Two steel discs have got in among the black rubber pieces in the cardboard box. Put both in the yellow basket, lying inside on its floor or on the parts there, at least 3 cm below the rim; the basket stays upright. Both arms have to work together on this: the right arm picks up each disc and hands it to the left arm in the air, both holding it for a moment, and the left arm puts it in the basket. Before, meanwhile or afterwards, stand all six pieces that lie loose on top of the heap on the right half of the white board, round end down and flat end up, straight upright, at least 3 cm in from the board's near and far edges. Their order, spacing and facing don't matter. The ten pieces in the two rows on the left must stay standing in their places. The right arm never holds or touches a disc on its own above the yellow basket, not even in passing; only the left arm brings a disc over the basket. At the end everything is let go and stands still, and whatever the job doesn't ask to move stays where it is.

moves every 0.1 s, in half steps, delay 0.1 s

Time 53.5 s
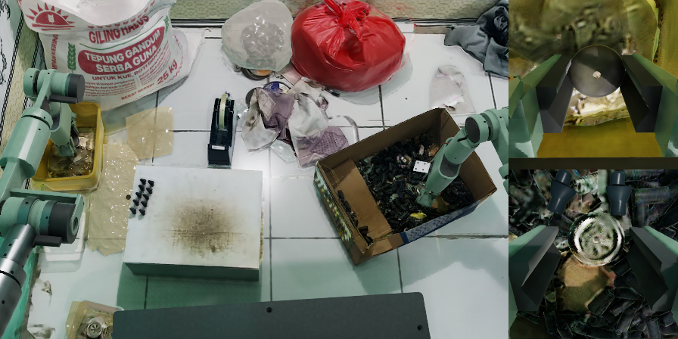C566 R605833382497600502537500593044e641747311 L388827411493599511497489599032e401724327

R500500500498500500494 L500498502500500500512
R500500500500500500494
R500502500500500500495
R500500500500500500494
R502500502502500500494
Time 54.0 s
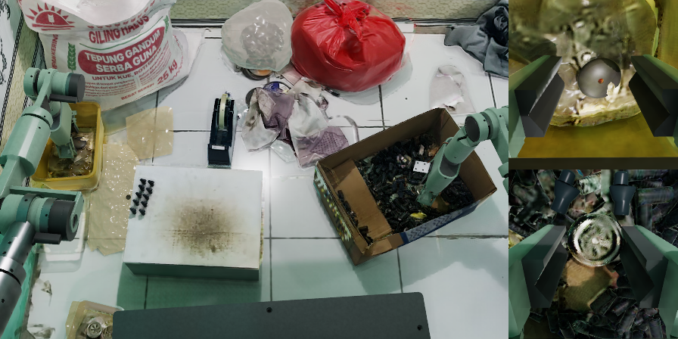C566 R605833381497600500536501593036e641747312 L388827411493599510497489599044e401723328

R500500502502500500495
R500502500500500500494
R500500502500502500494
R500500502500502500495
R500500502500500500507
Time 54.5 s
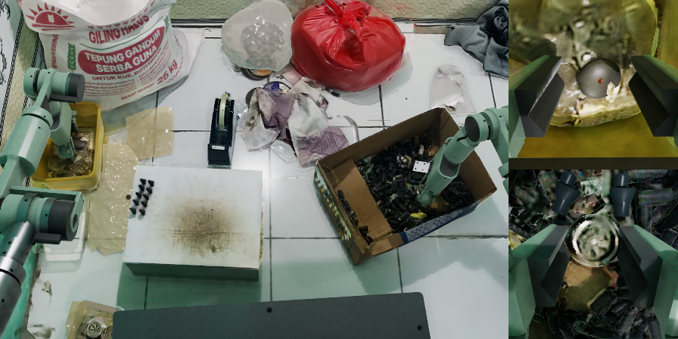C566 R605832382497600501536500593032e641747312 L388827411493599510497489599044e401723328

R502490502
R502480500
R502478500
R502476500
R500486500
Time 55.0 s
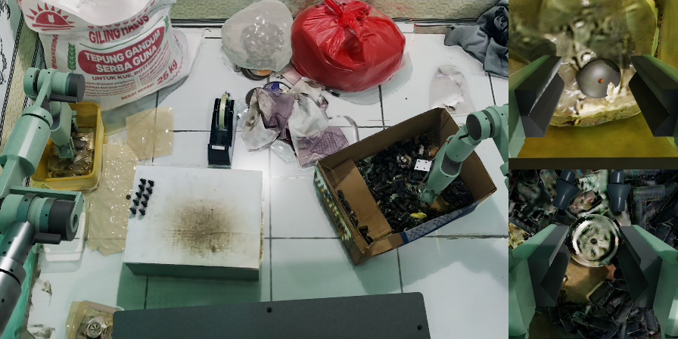C566 R606830381498600501536500593032e642747312 L388827411493599510497489599044e401723328

hold
hold
hold
R498472500 L502476496
R498444500 L502452494
R496410502 L503430492
